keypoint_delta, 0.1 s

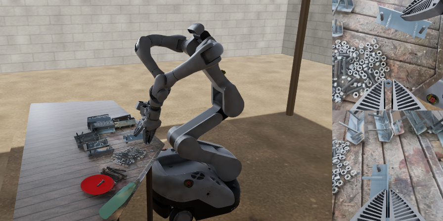R -193 812 1784, -51 84 -20, -36 0 93, 3. L -109 781 1614, -20 95 23, 75 0 66, 14. Base. Camera 854, 0 34 94, 100 0 0

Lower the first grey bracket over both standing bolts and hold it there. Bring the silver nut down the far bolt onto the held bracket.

R500502500498500504501500495 L500500500489500491510500510
